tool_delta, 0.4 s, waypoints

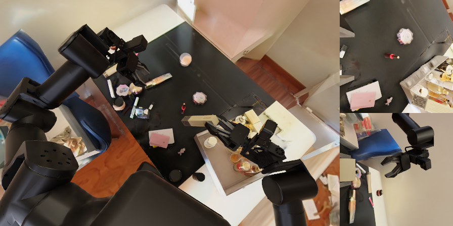R 151 547 171, -79 12 61, 62 23 75, 32. L -107 577 371, 55 82 -15, -14 -9 -99, 58. Camera 862, 0 94 35, 100 0 0

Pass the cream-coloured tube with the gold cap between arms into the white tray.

R462480387464461501468 L392440481526493481501
